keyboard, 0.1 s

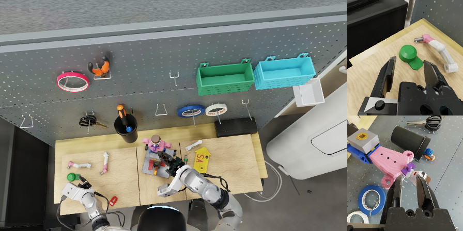R -35 919 207, -65 42 64, -48 -87 9, 21. L -420 1185 148, -66 47 58, 66 -1 75, 46. Camera 1257, 1 93 36, 100 -1 0

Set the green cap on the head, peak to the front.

L> a7 f4 w5
